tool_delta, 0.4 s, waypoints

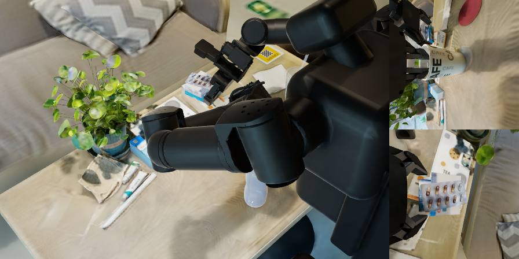R 66 1101 1235, -28 94 19, 56 0 83, 98. L 63 1038 1052, -51 76 40, -62 0 -78, 23. Camera 1164, 0 71 70, 100 0 0

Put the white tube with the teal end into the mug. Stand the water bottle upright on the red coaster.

R501500455500500500508 L469510466501503495501
